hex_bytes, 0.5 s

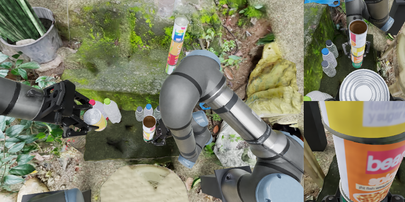R 18 812 179, -81 57 -16, -20 -1 98, 53. L -162 470 157, 57 82 7, 12 1 -99, 55. Camera 913, 4 90 44, 100 -5 0

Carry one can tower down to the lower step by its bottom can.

78E7FF84F8008008008A38008008008008008008C6
